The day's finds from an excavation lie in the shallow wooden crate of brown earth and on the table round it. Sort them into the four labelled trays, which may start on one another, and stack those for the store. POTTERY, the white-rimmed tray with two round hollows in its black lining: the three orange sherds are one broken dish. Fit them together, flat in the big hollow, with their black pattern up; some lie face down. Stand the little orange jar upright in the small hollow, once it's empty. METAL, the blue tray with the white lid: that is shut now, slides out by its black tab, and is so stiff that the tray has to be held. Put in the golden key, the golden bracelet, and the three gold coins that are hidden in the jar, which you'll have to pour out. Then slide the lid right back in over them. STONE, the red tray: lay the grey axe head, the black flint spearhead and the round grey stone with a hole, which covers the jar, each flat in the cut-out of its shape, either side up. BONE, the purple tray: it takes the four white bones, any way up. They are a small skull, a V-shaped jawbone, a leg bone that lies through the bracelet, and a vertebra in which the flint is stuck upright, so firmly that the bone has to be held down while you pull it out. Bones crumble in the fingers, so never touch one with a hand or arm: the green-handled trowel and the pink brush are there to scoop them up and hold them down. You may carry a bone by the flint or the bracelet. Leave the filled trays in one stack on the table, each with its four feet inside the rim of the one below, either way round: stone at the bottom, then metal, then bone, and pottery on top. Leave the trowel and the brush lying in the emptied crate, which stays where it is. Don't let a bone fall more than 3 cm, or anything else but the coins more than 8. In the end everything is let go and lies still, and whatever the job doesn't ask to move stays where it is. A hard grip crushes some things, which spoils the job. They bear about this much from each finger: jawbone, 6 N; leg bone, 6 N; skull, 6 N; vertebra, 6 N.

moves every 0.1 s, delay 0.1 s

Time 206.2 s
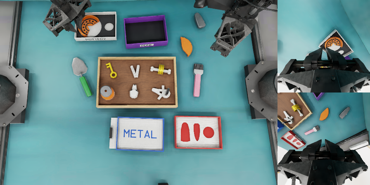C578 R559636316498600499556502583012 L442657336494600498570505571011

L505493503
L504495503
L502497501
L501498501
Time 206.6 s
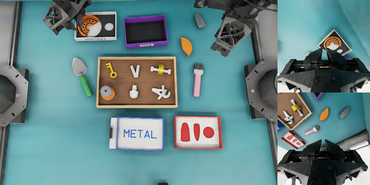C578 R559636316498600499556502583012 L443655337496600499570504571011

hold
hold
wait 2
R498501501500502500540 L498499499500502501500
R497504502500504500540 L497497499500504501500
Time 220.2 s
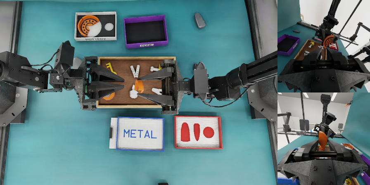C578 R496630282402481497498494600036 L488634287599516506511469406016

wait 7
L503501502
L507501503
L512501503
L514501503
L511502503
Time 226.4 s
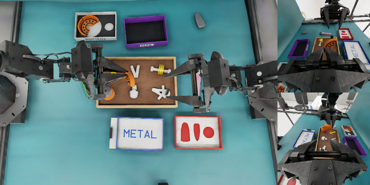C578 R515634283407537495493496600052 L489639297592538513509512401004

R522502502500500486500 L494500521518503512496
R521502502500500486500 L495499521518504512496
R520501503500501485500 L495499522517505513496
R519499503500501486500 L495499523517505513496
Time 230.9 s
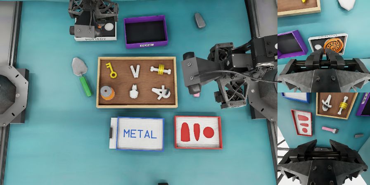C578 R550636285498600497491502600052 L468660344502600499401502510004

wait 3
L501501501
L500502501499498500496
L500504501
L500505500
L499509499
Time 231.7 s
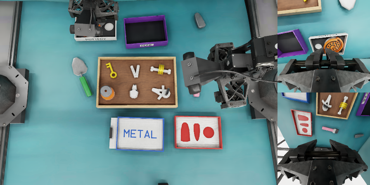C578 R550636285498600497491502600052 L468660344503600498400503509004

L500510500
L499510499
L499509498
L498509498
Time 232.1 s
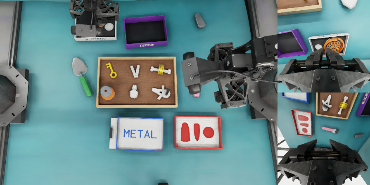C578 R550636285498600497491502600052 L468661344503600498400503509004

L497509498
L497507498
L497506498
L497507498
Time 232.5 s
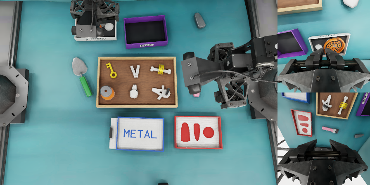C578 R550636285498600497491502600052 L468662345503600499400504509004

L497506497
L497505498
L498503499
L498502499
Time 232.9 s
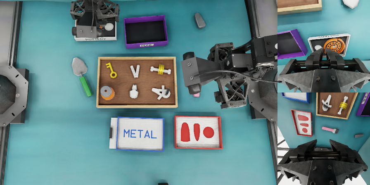C578 R550636285498600497491502600052 L468663344503600498400503509004

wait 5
L499501500
L498501500
L497502501
L498502501
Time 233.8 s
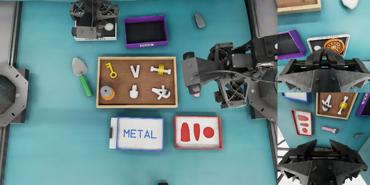C578 R550636285498600497491502600052 L467664344502600498400502508004

L498501501
hold
L500501500
hold
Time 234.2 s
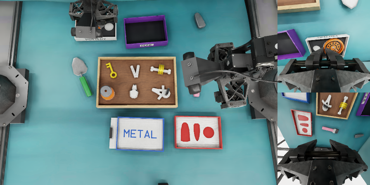C578 R550636285498600497491502600052 L467664344502600498400502507004

L501502500
L501503500
L500503500
L500502500
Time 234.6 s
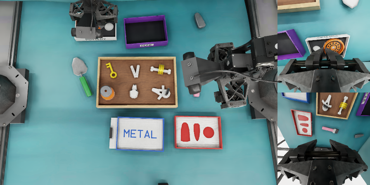C578 R550636285498600497491502600052 L467665344502600498400503508004

hold
hold
hold
L500502499
L500502500
hold
L500502499
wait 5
L499501500499500500514
L500501500499500500507
hold
hold
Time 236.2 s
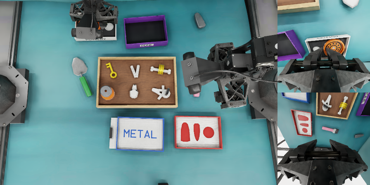C578 R550636285498600497491502600052 L467666344502600497400502508012

L501498501
L500498501
L500498501
L500498500
L501498500
L501494501
L501490501
L502480502
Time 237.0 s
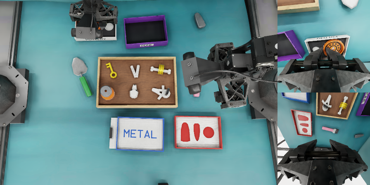C578 R550636285498600497491502600052 L466666344501600496400502508011

L503471502
L503469503
L503473503
L504481503
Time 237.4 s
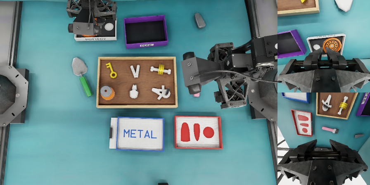C578 R550636285498600497491502600052 L466659344501600496400501508011

L503488503
L502492502
L503492502
L503493502
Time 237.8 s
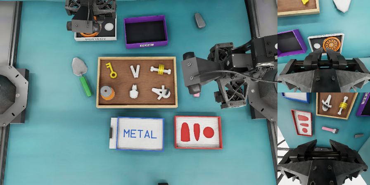C578 R550636285498600497491502600052 L466657344501600496400501508011

L503493503
L503495502
L501496502
L501498500
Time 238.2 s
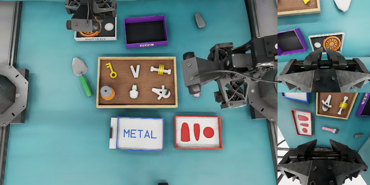C578 R550636285498600497491502600052 L467656344502600497400502508011

hold
hold
hold
R495503496500501500467 L501495496500502500536
R490505493500501500467 L502490492501503499536
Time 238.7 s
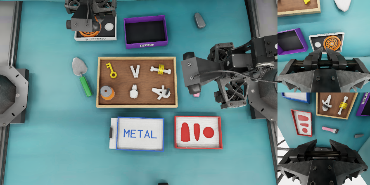C578 R550636285498600497491502600045 L467655344502600497400503508017

R479510487500502500479 L502480485502506499524
R470513482 L503475478502508499506
R472512483500502500500 L502479476501509500500
R471512483 L500484475502510500500
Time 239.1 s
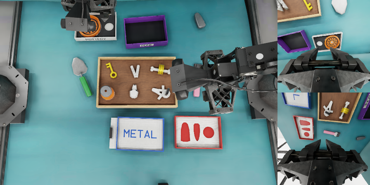C578 R544640281498600497494502600019 L468647341505600499401505514047

R468513482500503500500 L500487473503511499500
R465515479500503501500 L500488470503512499500
R474510484 L501493476502509500500
R474510484500502501500 L501499475502510500500
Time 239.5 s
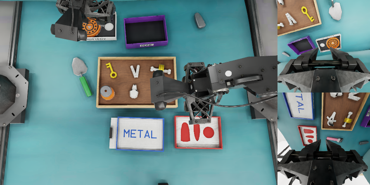C578 R534645275499600497497502600019 L468640332508600502404507526047

R470512482500503500500 L501502472502511499500
R465514479500504501500 L501504468503514499500
R474510483 L501504474502510500500
R474509484500502501500 L501506470502512500500
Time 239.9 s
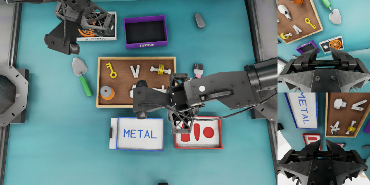C578 R523650268499600498502502600019 L469639322512599505409509540047

R470510483500502501500 L501507466503515498500
R473509484 L501507468503514498500
R480506487500502501500 L502507463503516498500
R485503490 L501508461504518498500
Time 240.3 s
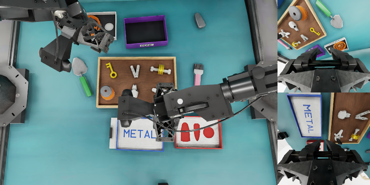C578 R515654264499600498504502600019 L470638313516598506415511552047

R490501493 L500508469503514500500
R494499495 L501508466503515499500
R497497497 L500509464504517499500
R499497497 L500508470504515499500
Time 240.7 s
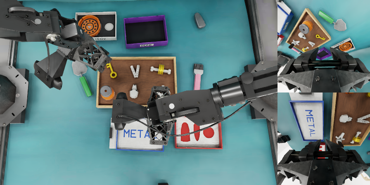C578 R512655263499600498506502600019 L471638301522597508427511567047

R499496497 L501508466503516499500
R499496498 L501508464504517498500
R499497498 L499509471503513499500
R499497498 L500509467503515499500
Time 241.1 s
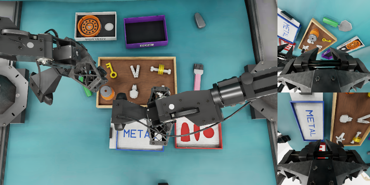C578 R512655262499600498506502600019 L472638290528596507441511580047

R499497499 L500509465504517498500
R500498500 L500508471504514499500
R500498501 L500508467503515498500
R499497500 L501509464504517498500
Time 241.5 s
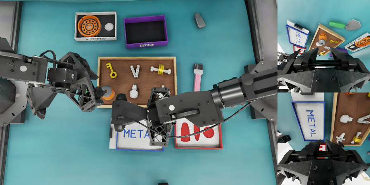C578 R512655262498600498505502600019 L472638279533594505456510589047

R499498500 L500509471504514499500
R499498500 L500509466504516498500
L501509464504517497500
L500510469503514498500
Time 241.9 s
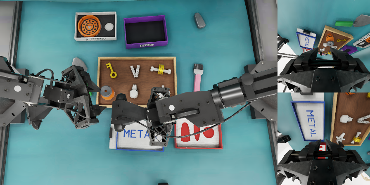C578 R512655262498600498505502600019 L473638268539592503473509596047

L500515467503514498500
L500521469504514498500
L499523470504514498500
L498526474503512500500
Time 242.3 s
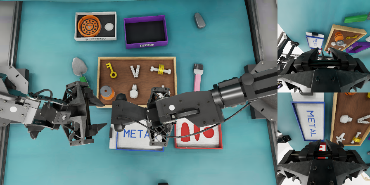C578 R512655262498600498505502600019 L474639257545589499490507599047

L497526480503509501500
L498526485503507501500
L497524488503505501500
L496522489502505501500
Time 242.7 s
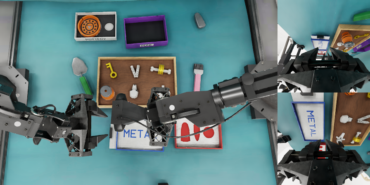C578 R512654262498600498505502600019 L475644250548588496500505600047

L495520491502504502500
L495519493502504502500
L495520493502503503500
L495520493502503503500
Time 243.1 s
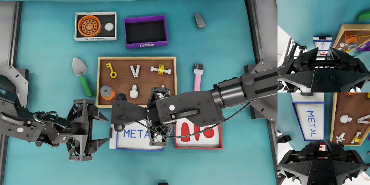C578 R512654262498600498505502600019 L475647247549587495504504600047

L495519493502503502500
L494517495501503502500
L494515496501503503500
L493514499502502504500
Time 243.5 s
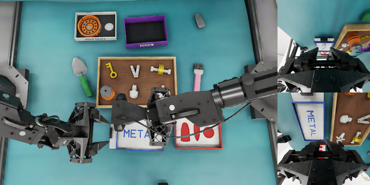C578 R512654262498600498505502600019 L475648246550586494506503600047

L494514499502501504500
L494513499502501503500
L495512498501501503500
L495510499
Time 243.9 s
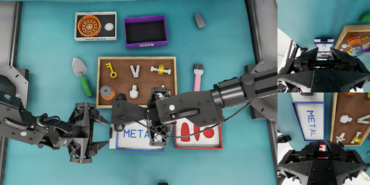C578 R512654262498600498505502600019 L475649246549587494507503600047

L497506500
L498504500
hold
hold
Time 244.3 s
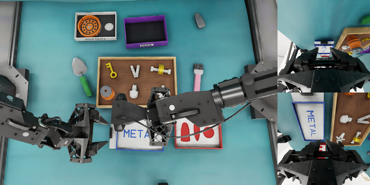C578 R512654262498600498505502600019 L474651246547588495507502600047

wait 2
R500503501 L501504501
R500507503 L502507502
R500512503 L504511502
R503516504500501499500 L504512502
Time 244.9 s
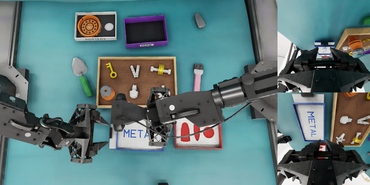C578 R511655262496600497505503600019 L474653245547588494508503600047

R505520504501501497500 L504511502
R506518504501501496500 L503507502
R506519504501501496500 L503506503
R507521503501501496500 L503506503
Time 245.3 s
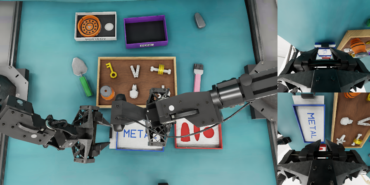C578 R510656262495600497505503600019 L475657245547588494508502600047

R506521504501501497500 L504507503
R507520504501501496500 L504505504
R507518504501501496500 L504504504
R507518504501500496500 L504503504
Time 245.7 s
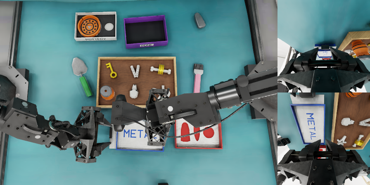C578 R510659262495600497505503600019 L475659245547588494509502600047

R508517504501501496500 L504501504
R507515504501501496500 L503499504
R507514504501501496500 L503499504
R507513504501501496500 L502498504
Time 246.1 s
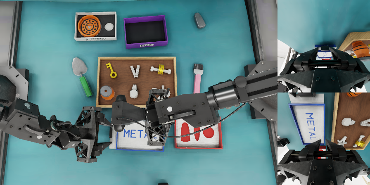C578 R510660262495600497505503600019 L475660245547588494509502600047

R507513504501500496500 L503498504
R506512504501501497500 L503498504
R506510504501501497500 L502498501
R504506502 L502498500
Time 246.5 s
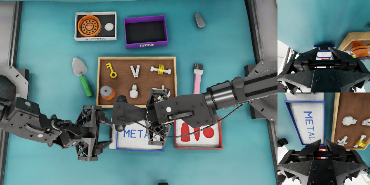C578 R512662262497600498506502600019 L476660246547588495507502600047

R502503502
R501501502
hold
L501498499
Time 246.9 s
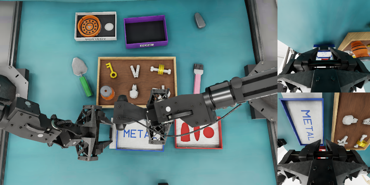C578 R512663263498600498506502600019 L476660246547588495507502600047

hold
R500500500500500500482 L501499500500500500460
R500500499500500500482 L500499500500500500460
R501501499500500500494 L501499500500500500466
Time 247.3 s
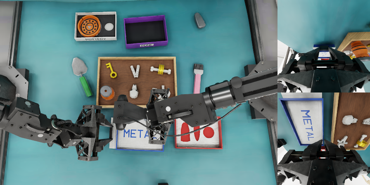C578 R512663263498600498506502600005 L476660246547588495507502600034

L500499499500500500467
L501498500500500499467
hold
hold
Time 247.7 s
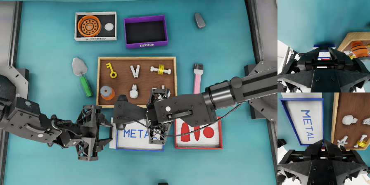C578 R512663263498600498506502600003 L476660246547588495507502600034

hold
hold
hold
hold
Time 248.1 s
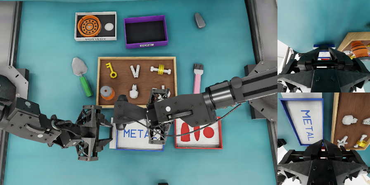C578 R512663263498600498506502600003 L476660246547588495507502600034

hold
L498500499
L495500498
L487500499
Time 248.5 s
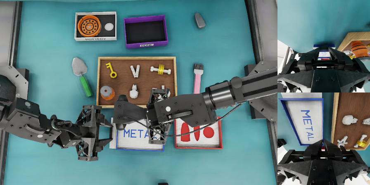C578 R512663263498600498506502600003 L476660246548588495507502600034

L480500499
L472500499
L468500499
L465500500
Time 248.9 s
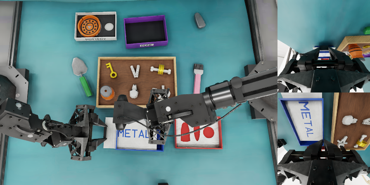C578 R512663263498600498506502600003 L470660246548587495507502600034

L464501501
L475502500
L477502500
L478502500
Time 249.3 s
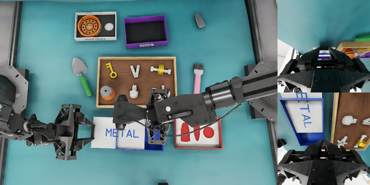C578 R512663263498600498506502600003 L461659246549587495506503600034

L477503500
L481504501
L484504500
L485504500
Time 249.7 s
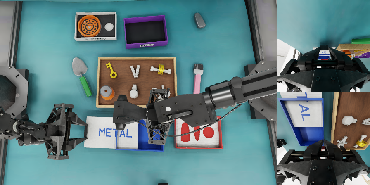C578 R512663263498600498506502600003 L456659246549587494506503600034

L485504500
L485504501
L487504500
L487504500
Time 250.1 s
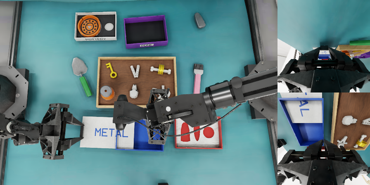C578 R512663263498600498506502600003 L452659247549587494506503600034

L487505500
L490505500
L493505500
L494505500
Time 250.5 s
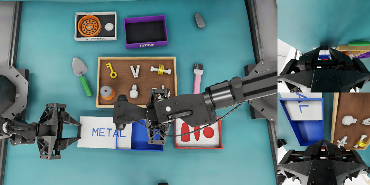C578 R512663263498600498506502600003 L451659247549587494506503600034

L494505500
L493505500502501502490
L494505500
L495504500
L497504500
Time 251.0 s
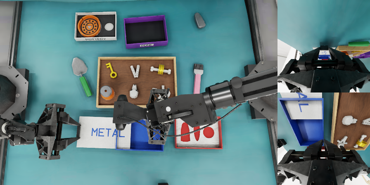C578 R512663263497600498506502600003 L450659247549587495506502600034

L497504501
L499502500
L499502500
hold
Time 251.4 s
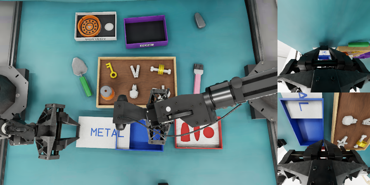C578 R512663263497600498506502600003 L450660247548587495507502600034

hold
R500500501500500500514 L500500500500500500514
R500500500500500500510 L500500501500500501514
R499499499500500500507 L500499500500500500513
